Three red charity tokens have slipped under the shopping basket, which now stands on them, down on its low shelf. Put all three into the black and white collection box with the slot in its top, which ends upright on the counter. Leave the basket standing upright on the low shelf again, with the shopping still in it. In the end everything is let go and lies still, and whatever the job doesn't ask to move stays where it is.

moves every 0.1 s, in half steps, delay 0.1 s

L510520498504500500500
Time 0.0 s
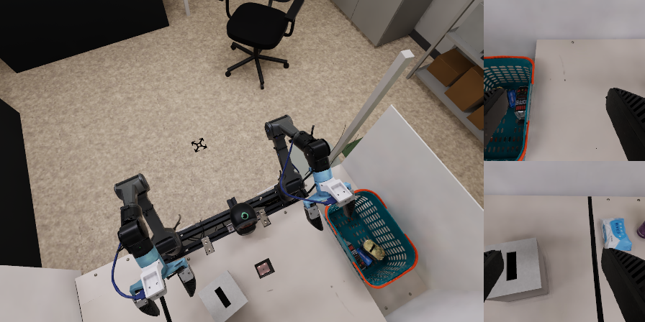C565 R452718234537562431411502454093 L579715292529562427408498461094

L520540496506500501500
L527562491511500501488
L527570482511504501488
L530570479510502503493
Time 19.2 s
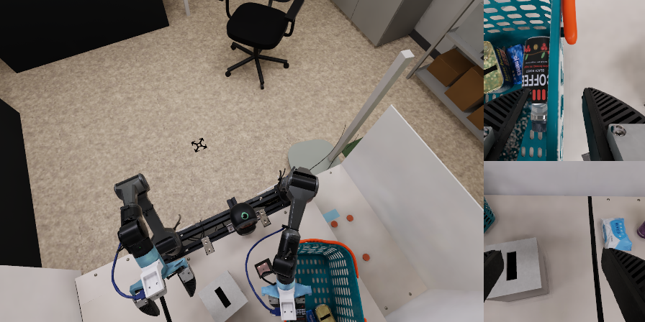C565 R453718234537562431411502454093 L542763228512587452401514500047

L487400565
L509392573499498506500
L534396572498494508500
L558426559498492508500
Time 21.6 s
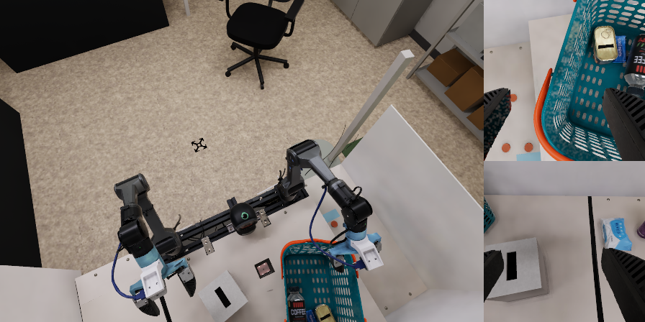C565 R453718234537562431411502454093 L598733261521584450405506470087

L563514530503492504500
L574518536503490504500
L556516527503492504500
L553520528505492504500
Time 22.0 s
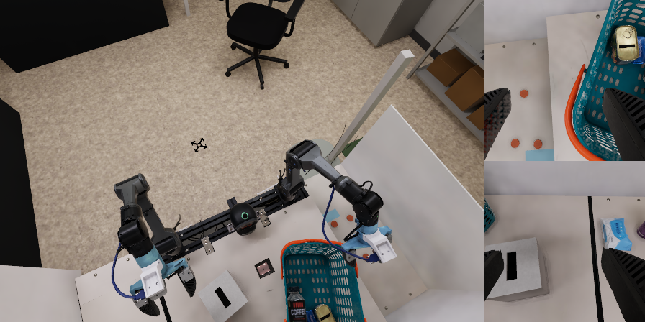C565 R453718234537562431411502454093 L608734266523584451406505465087

L560524533505492504500
L569530542506490505500
L551526533505492504500
L543534534505494507500
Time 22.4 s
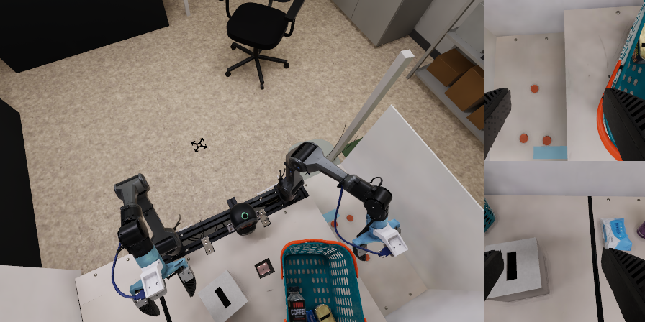C565 R453718234537562431411502454093 L619737272525585454408505460087

L545544540507494508500
L549556546508494511500
L535550537509494509500
L528558538508494511500
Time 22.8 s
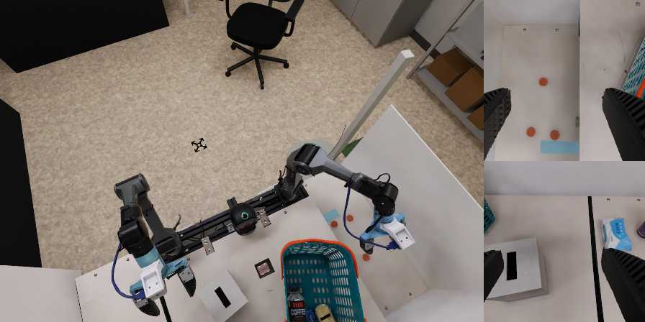C565 R453718234537562431411502454093 L626742278524587457410504457087

L525566541508494511500
L528578547510494511500
L521564535507496508500
L515566534507496508500
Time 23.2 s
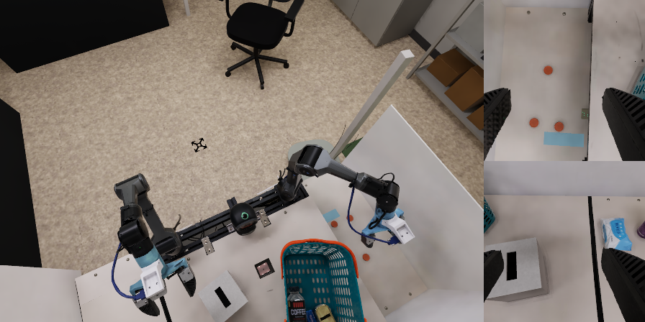C565 R453718234537562431411502454093 L631751285522590462411502454087

L509572536508496511500
L509584542509496513500
L504568533508498511500
L502566532506498510500
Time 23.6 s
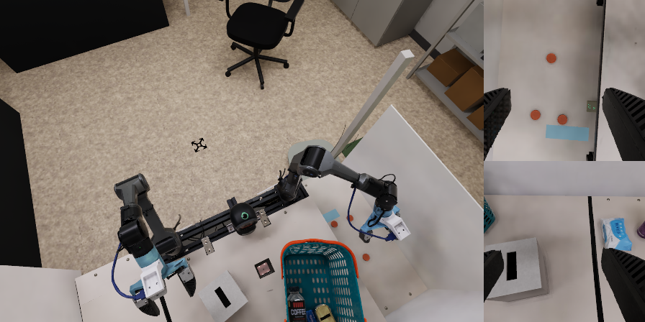C565 R453718234537562431411502454093 L633761291519592466412501453087

L499564530507498508500
L498566532507498508500
L497562530506498510500
L497550525505498507500
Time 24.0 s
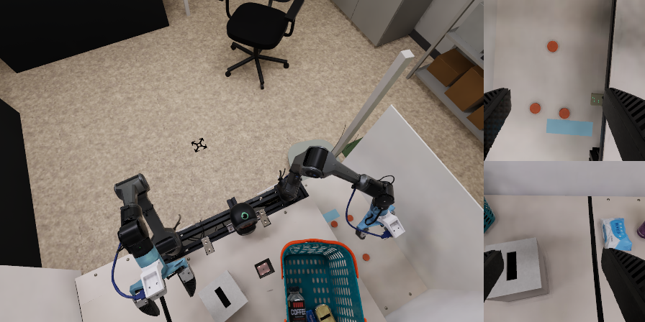C565 R453718234537562431411502454093 L633770295517594469412500452087

L497542521504498506500
L497536516504498506500
L495534515504498506500
L494532513503498508500
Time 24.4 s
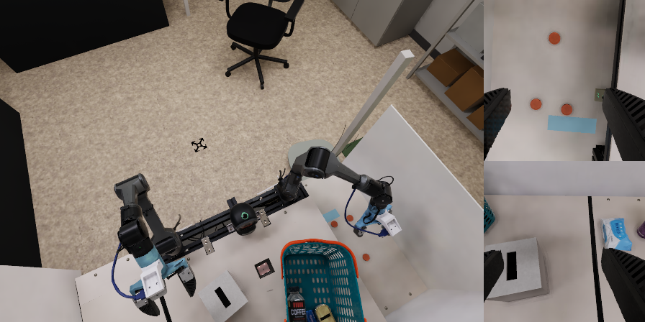C565 R453718234537562431411502454093 L634775298516594471412500452087

L493530514503498508500
L493530514504498506500
L493530514502498505500
L493524510502498505500
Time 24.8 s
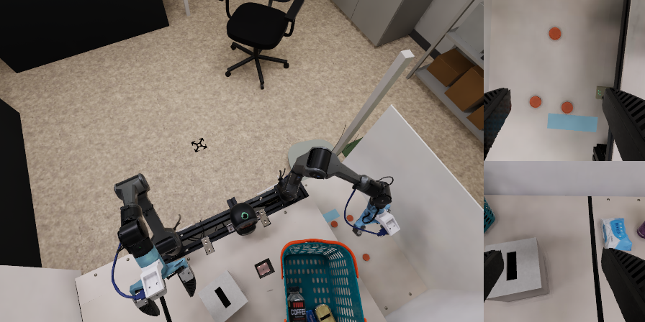C565 R453718234537562431411502454093 L634778299515595472413499451087

L494520508
L493514505
L493514505
L491514505
L491514505
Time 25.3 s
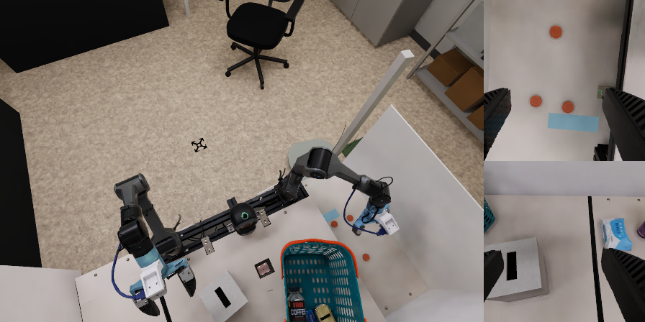C565 R453718234537562431411502454093 L634779300515595472413499451087

L494512504
L496506503
hold
hold
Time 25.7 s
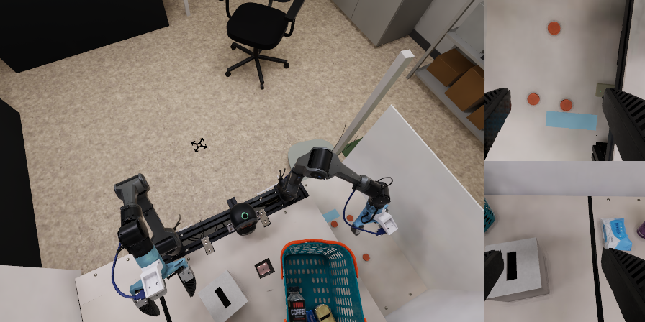C565 R453718234537562431411502454093 L633780300513595473413498451087

hold
L503520508504502502500
L506538514506502505500
L513560524513504506473
L516572532514504507473
L517572535515506505484
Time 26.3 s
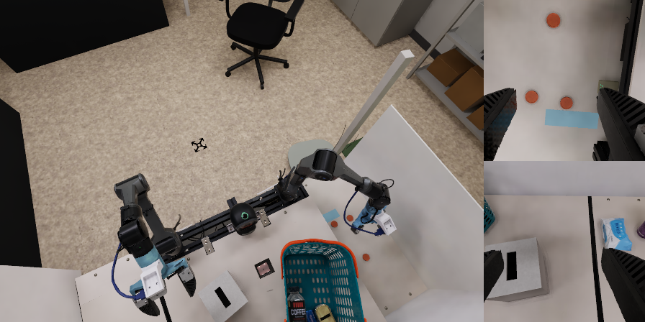C565 R453718234537562431411502454093 L634787302509597476413496451069

L518574537518506504500
L519576538518508504500
L518578540518508504500
L518578542518508504500
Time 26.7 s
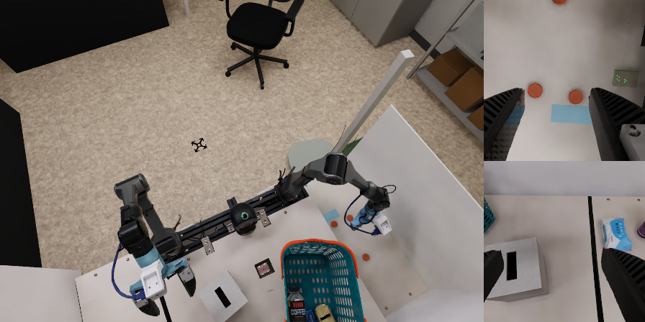C565 R453718234537562431411502454093 L636800308504599484412496452061

L518578542518508504500
L518578540517508506500
L519572538515508505500
L521560535513508502500
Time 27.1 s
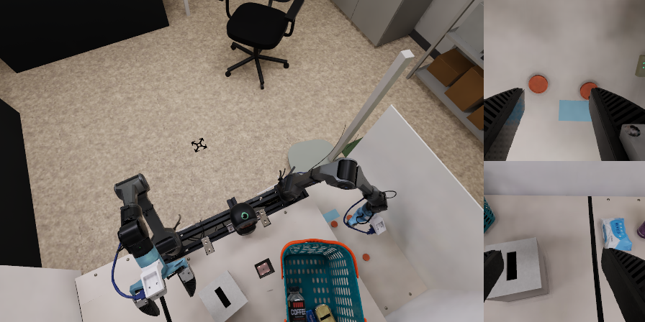C565 R453718234537562431411502454093 L637814314498600492412495454061

L522548528512508499500
L520538523510508498500
L518528518507506499500
L515522516505504498500
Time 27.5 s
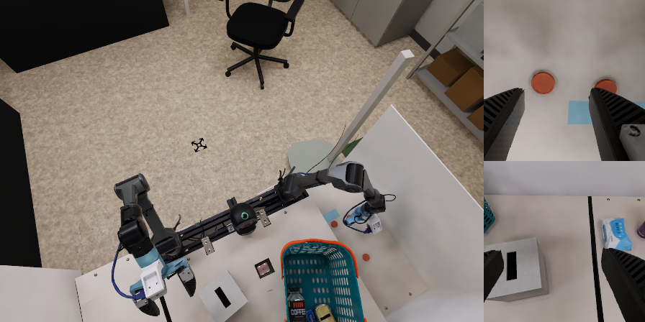C565 R453718234537562431411502454093 L638823318496600497411495456061

L514518513505504498500
L514514513505504498500
L514514511505504498500
L514512511504504497500
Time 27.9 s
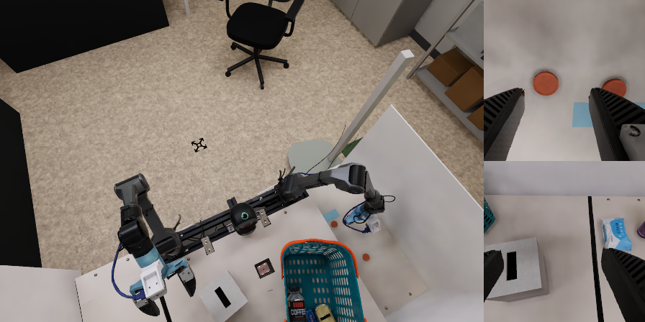C565 R453718234537562431411502454093 L639827319495600499410495456061

L513512511504504497500
L511508510
L510504507
L511500505
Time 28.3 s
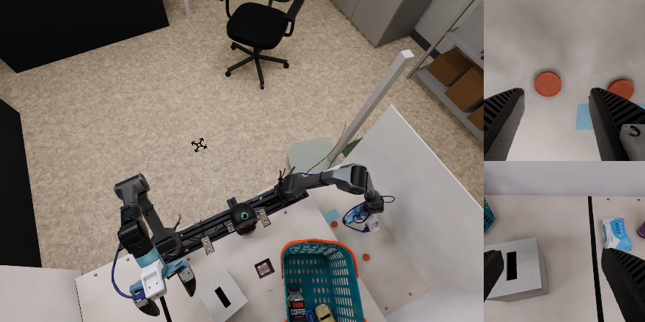C565 R453718234537562431411502454093 L639829321495600500410495456061

L512498503
L510496503
L510496503
L509496504
L507496503
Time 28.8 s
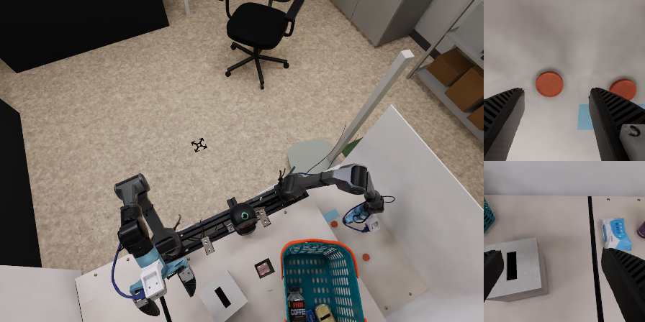C565 R453718234537562431411502454093 L640829321495600501410496457061

L505498503
hold
hold
hold
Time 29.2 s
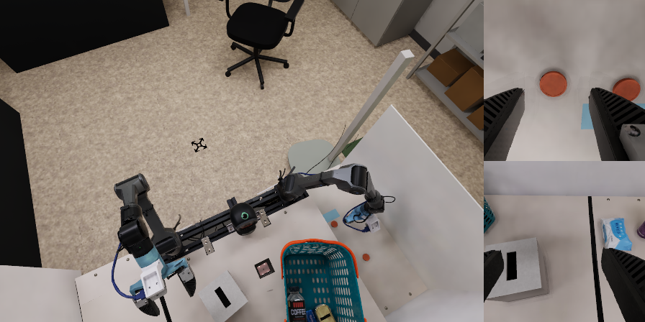C565 R453718234537562431411502454093 L640829321496600501409497458061

hold
L499514502
L499526502
L499526502
L497526501
L496524503
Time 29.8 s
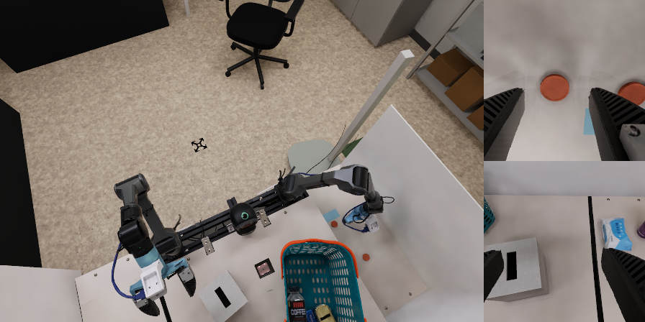C565 R453718234537562431411502454093 L641832322496600501410497457061

L496524503
L495524502
L495518502
L496516500
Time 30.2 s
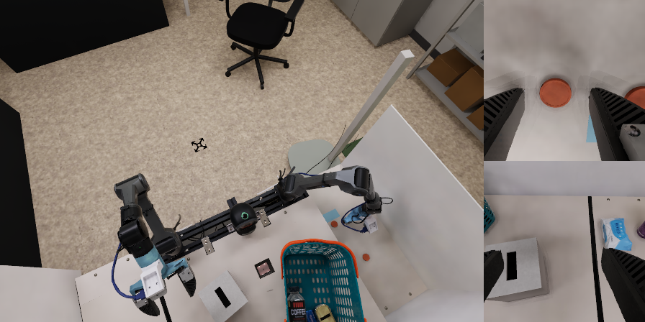C565 R453718234537562431411502454093 L641835322497600501409497458061

L494518499
L494520499
L494514499
L495508497
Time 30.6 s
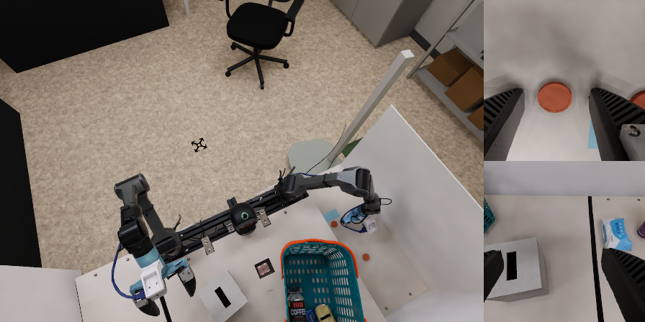C565 R453718234537562431411502454093 L641838322496600502409497458061

L496506498
L494506499
L494506499
L496506498
L496504498
L496504500
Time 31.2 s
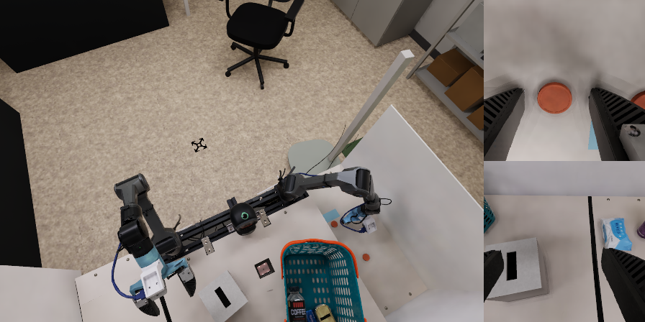C565 R453718234537562431411502454093 L641838322497600502409497458061

L496504498
L496504500
L496504500
L496504500
L496504498
L496504498
L497504501
L497502501
L497502501
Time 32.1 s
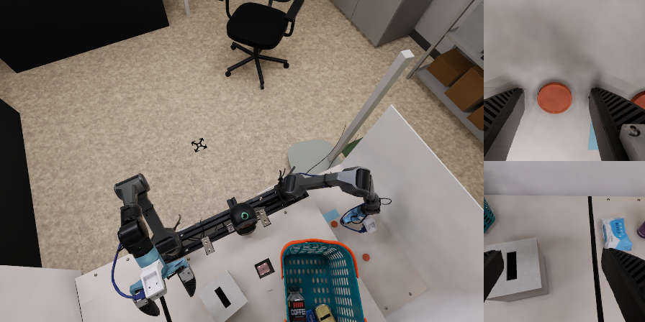C565 R453718234537562431411502454093 L641838322496600501409497458060

L497504501
L497504501
hold
L497504501502500501494
L498502499502500501494
L499502502502500501488
L501502503500500500488
L501502503500500500488
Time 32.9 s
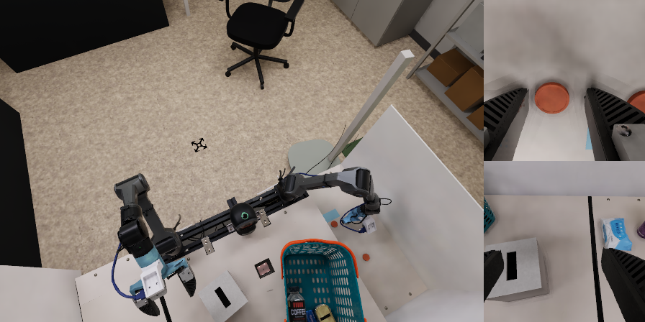C565 R453718234537562431411502454093 L640838322496600501409497458050

L502504501500502500488
L504502502501502498488
L504502502501502498488
L505504503501500498488
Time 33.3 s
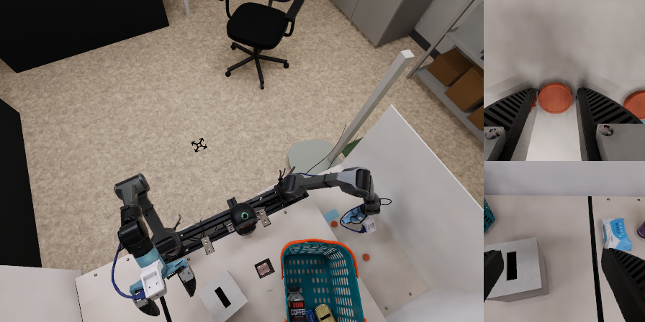C565 R453718234537562431411502454093 L640838322495600501410496458034

L507502503501500498488
L507502503501500498488
L507504503501500498494
L507504503501500498494
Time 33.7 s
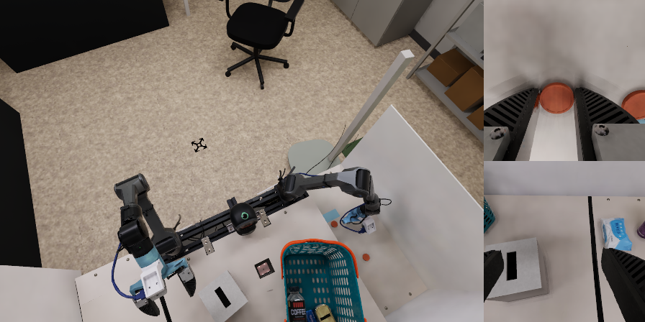C565 R453718234537562431411502454093 L639838321495600501409496458031

L507480503501500498494
L507458503501500498504
L505420489495504496500
L506382474493506492500
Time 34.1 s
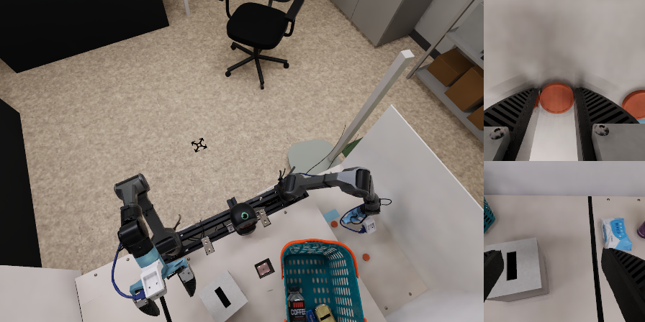C565 R453718234537562431411502454093 L640836321495600501410496458031

L501362456486508491500
L495358442483510490500
L486360433480512490500
L480360431480514490500
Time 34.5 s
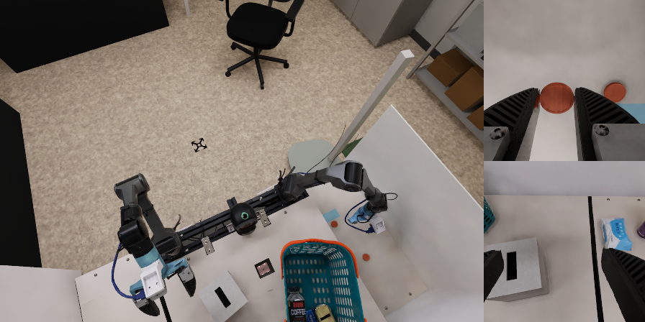C565 R453718234537562431411502454093 L642817316502600495408500460031

L478360431478514491500
L479358432478514490500
L480356431476514486500
L480354431476516486500
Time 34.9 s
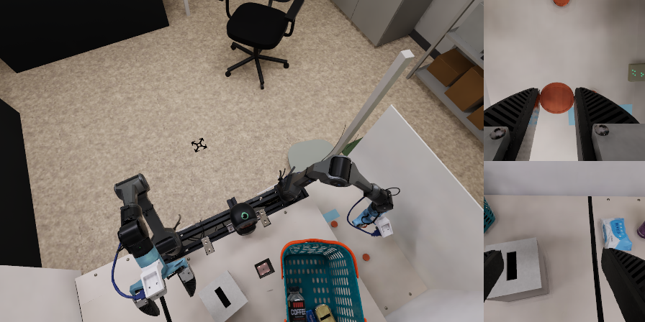C565 R453718234537562431411502454093 L640797305507598484406501466031

L476352431474516485500
L473352432474516485500
L467352431474516485500
L465354430472518484500
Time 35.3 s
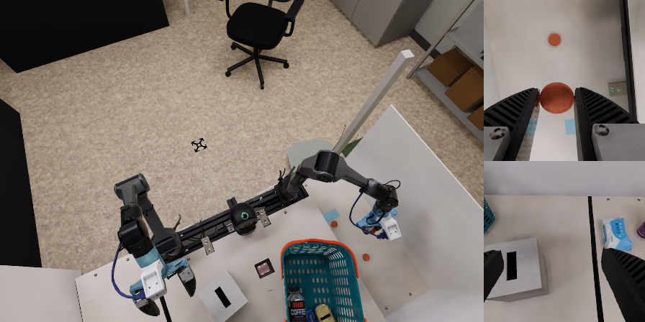C565 R453718234537562431411502454093 L637777295513595471404504471031

L456356430472520484500
L449358431471520486500
L434362430471522486500
L422368431473524487500
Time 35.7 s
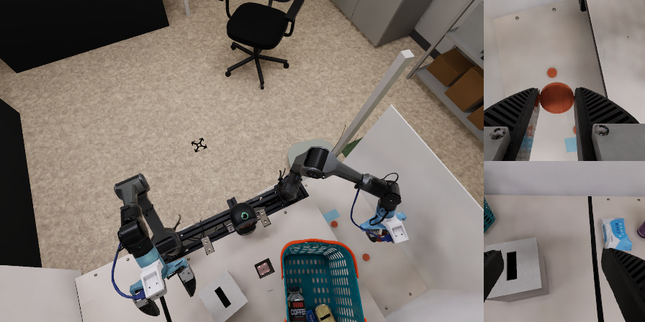C565 R453718234537562431411502454093 L633757284517588456403508478031

L404380432474528490500
L393392433475530492500
L392414443478528496500
L396430454481526498500
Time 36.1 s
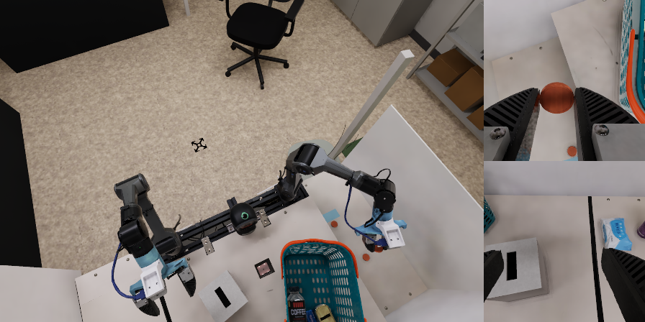C565 R453718234537562431411502454093 L621741273515581443401512490031

L399442460483524498500
L425460477489518499500
L423468481490518502500
L415468479490520502500
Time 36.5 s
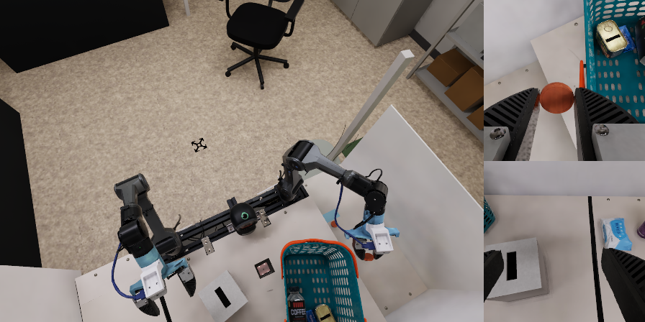C565 R453718234537562431411502454093 L609735266509577437401513500031

L401468475488524503500
L422468482490518502500
L421470484490518502500
L415472483490520502500
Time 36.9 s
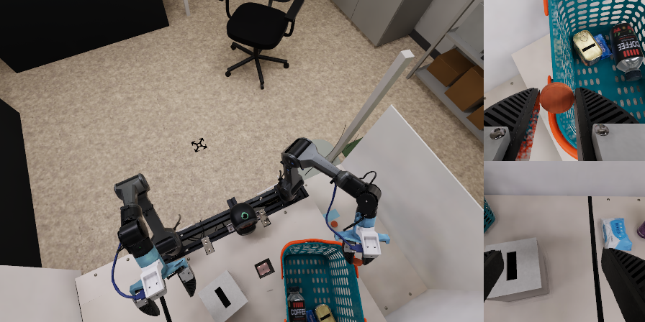C565 R453718234537562431411502454093 L597734262501575434401511510031

L402474482488522503500
L426474489489516504500
L426474489489516504500
L418474487489520504500
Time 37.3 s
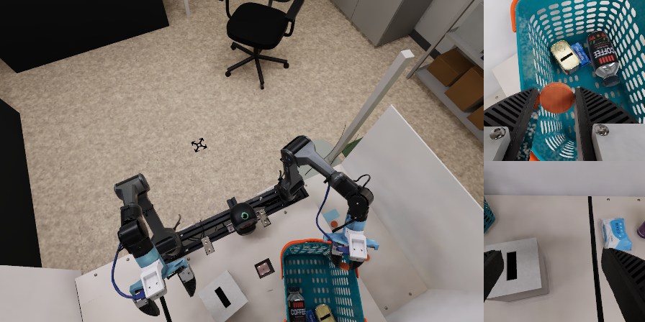C565 R453718234537562431411502454093 L586733259493573432402510520031

L400476485488524506500
L424476492491518505500
L423478494491518505500
L417478493491520505500
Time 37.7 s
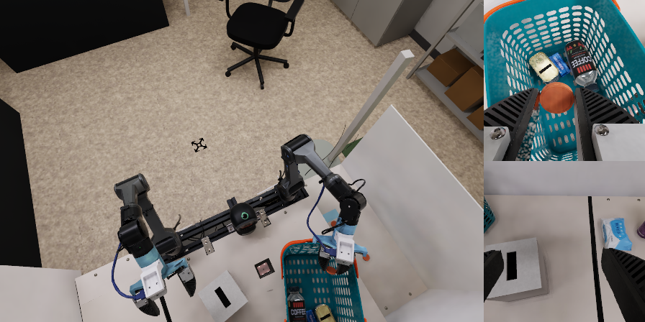C565 R453718234537562431411502454093 L574733256484571431405508530031

L402480491490524506500
L427478496491518505500
L426480498490518506500
L418482496490522506500
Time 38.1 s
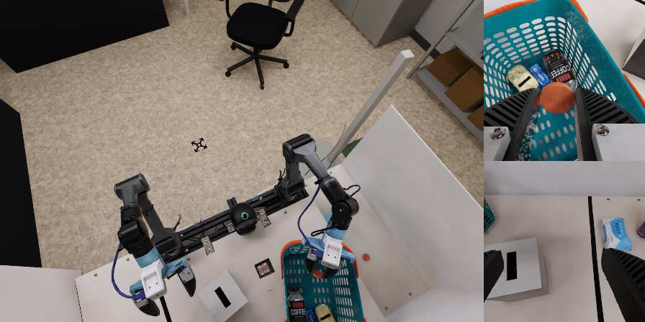C565 R453718234537562431411502454093 L563734253475569432408506540031

L402484495492526507500
L427482500491520505500
L428488498493520505500
L421494498493522505500
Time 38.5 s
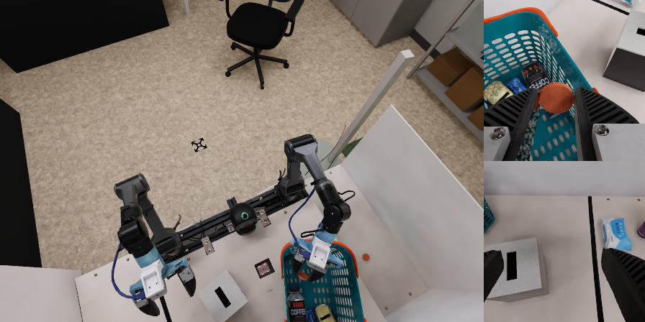C565 R453718234537562431411502454093 L551734252466567434413504549031

L407498495493528505500
L429494499495522506500
L430498497495520506500
L423500498495522506500
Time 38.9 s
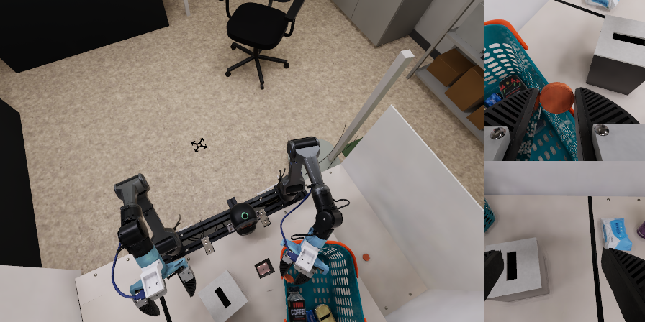C565 R453718234537562431411502454093 L539736250456565438419502558031

L411506497493526505500
L431500500494520504500
L431502500494520504500
L425504499495520506500
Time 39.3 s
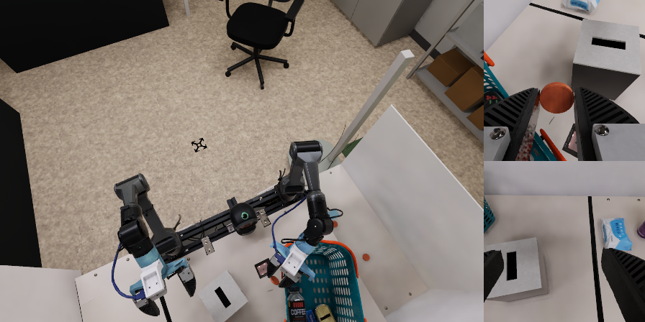C565 R453718234537562431411502454093 L528739249449563442426501567031

L414510499495524506500
L435502502495520506500
L439502502496518505500
L439502502496518505500
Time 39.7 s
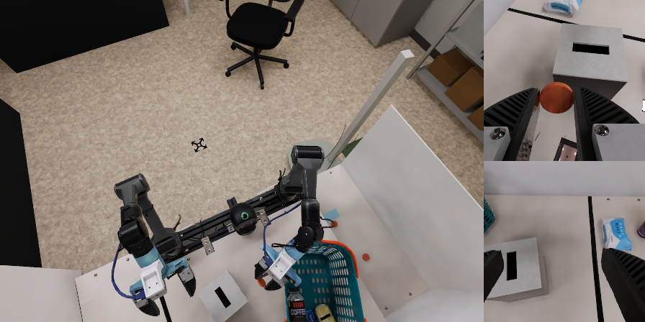C565 R453718234537562431411502454093 L517744247442562448432499574031

L437502503496518505500
L443500504494516504500
L454492504493514505500
L462490506494512504500
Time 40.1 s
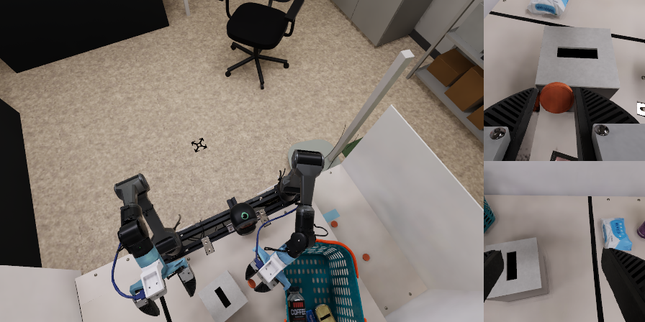C565 R453718234537562431411502454093 L509748246438562452438498579031

L466490506496510505500
L470488508496510505500
L472486507496508505500
L474484508496508505500
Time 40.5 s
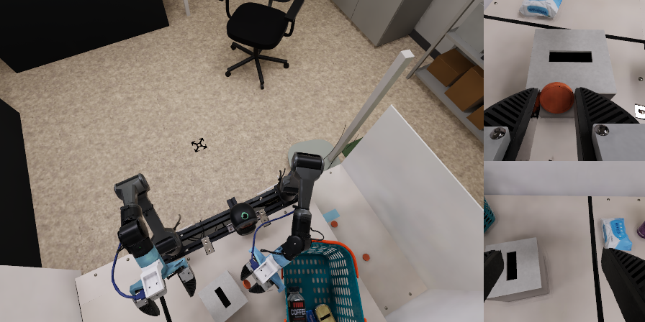C565 R453718234537562431411502454093 L505750246435561454441498581031

L473484509496508505500
L473484509496508505500
L479482507496508505500
L485480508496506503500
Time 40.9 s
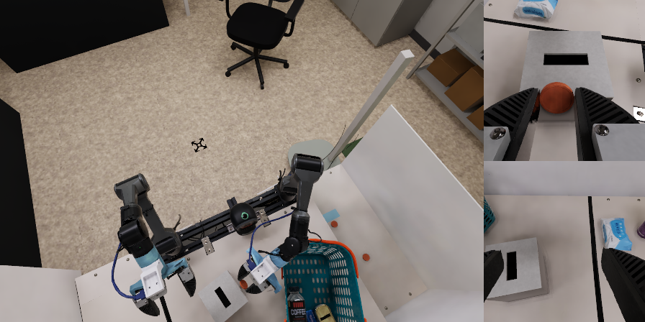C565 R453718234537562431411502454093 L502751246434561455442498582031

L487478509495506502500
L489476510495506502500
L489476508495506502500
L489474508494504504500
